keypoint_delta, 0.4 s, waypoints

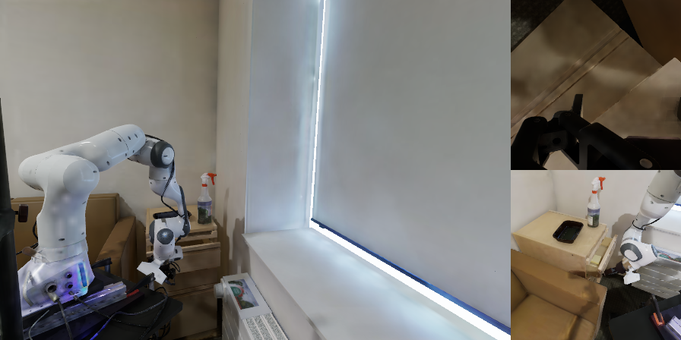R -458 708 1213, -26 82 52, -89 -41 21, 89. Camera 534, 0 13 99, 100 -3 0

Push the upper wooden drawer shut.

R474501550503491514511496512
